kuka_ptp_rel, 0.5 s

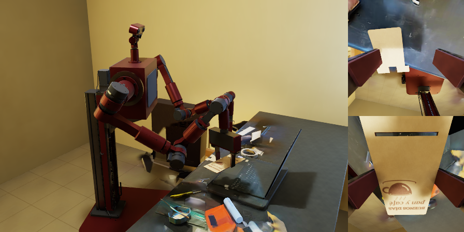R joints 147 -98 -78 -88 -23 137 -64, 532 -313 181, 9 -2 -100, 71 -70 8, 87. L joints -120 -112 108 -84 11 118 -19, 565 234 52, 1 0 -100, -4 -100 0, 80. Torso joints 545. Base. Camera 478 -1604 867, -13 93 -34, 99 14 0

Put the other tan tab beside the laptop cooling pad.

R: GRIP(46.4)
L: PTP_REL {A1 0.18, A2 0.73, A3 -5.48, A4 -1.38, A5 3.39, A6 1.05, A7 1.67}
L: GRIP(80.1)
SET_base({forward 0.0, left 0.0, turn_left 0.08})
